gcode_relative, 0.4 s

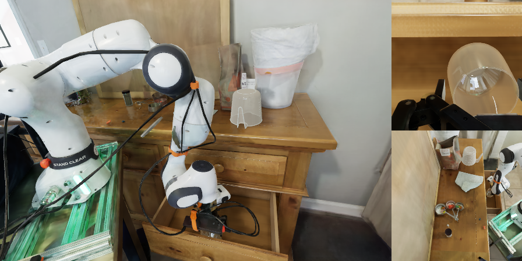R 375 -112 -379, 1 0 -100, -81 58 -1, 87. Camera 234 -586 355, 23 85 -47, 95 -31 -10

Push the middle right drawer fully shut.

G91 G1 X-9.3 Y-15.8 Z80.7 A2.8 B-1.6 C0.2 S87.4
